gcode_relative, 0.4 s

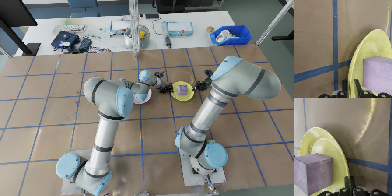R 520 -424 27, -1 69 -72, 1 -72 -69, 4. L 518 -243 26, 0 -70 -72, 1 -72 70, 14. Camera -110 -14 1038, 50 -3 -87, -6 -100 0

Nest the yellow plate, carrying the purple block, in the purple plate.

T1 G91 G1 X0.3 Y-0.3 Z0.2 A0.0 B0.0 C0.0 S0.0
T2 G91 G1 X-0.1 Y0.0 Z-0.2 A0.0 B0.0 C0.0 S13.3
